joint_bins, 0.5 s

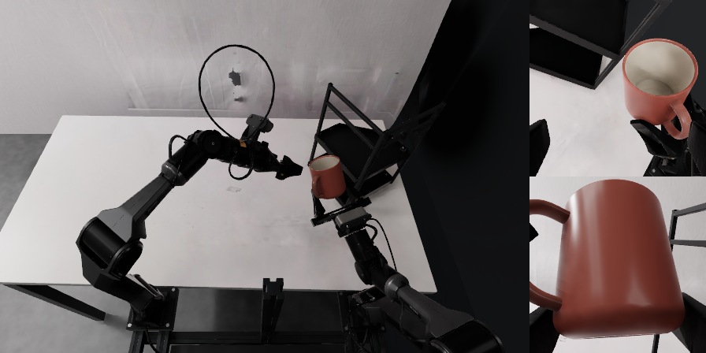R joints 25 53 -5 0 -57 -4, 255 -185 270, 90 37 22, 35 -93 13, 83. L joints -37 89 -89 -42 52 9, 278 -58 346, 24 -79 -56, -70 -54 47, 100. Camera -181 -2 951, 57 -1 -82, 1 -100 2

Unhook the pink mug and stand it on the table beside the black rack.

124 129 128 123 128 132 108 127 142 107 121 136 126 255
